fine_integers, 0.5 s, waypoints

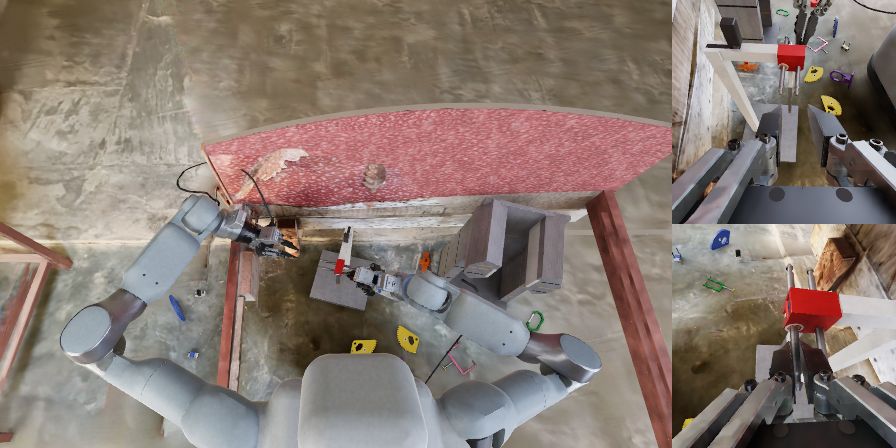R 397 -15 387, 37 63 -69, 93 -26 26, 8. L 442 142 465, -13 -76 -64, -98 18 0, 22. Camera 53 30 1549, 40 -1 -91, -1 -100 0
39748,-1521,38686,-20354,-17248,-10808,779,44177,14223,46545,15228,-18225,7178,2221

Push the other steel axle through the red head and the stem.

39763,-1470,38707,-20352,-17247,-10809,1906,44177,14236,46541,15224,-18213,7187,2242
